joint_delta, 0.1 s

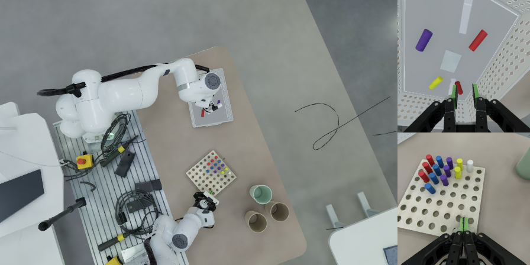R joints 17 1 16 -166 2 205 -1, 421 -151 30, 55 34 -76, 53 -85 0, 0. L joints -52 16 44 -117 -3 121 70, 543 346 57, -11 15 -98, -97 -25 7, 33. Camera 406 -19 1437, 5 13 -99, 94 -35 0

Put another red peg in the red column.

R499501499499496498502500 L490519508511533492480501
